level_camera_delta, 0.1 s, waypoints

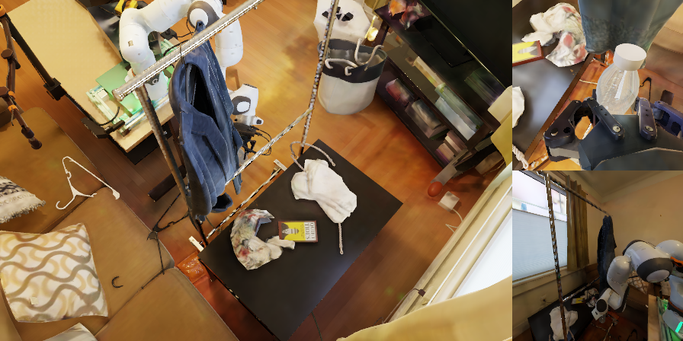R -86 1635 905, -18 76 -63, -95 2 30, 60. Camera 1825, 0 89 45, 100 0 0

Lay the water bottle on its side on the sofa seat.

R410460550522525496461
